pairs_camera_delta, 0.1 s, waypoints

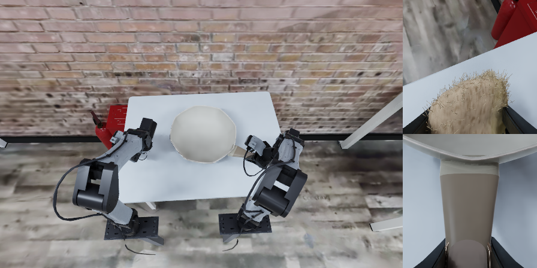R 209 97 938, -57 14 81, 46 -76 46, 31. L -323 76 958, -59 20 79, 33 -83 46, 49. Camera 950, 1 -51 -86

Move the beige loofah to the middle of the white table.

R: position x=-38 y=-66 z=-75 rotation rx=+9.6 ry=-4.5 rz=+4.2 grip=-16 | L: position x=-8 y=+10 z=-24 rotation rx=-2.8 ry=+9.0 rz=+18.0 grip=-15
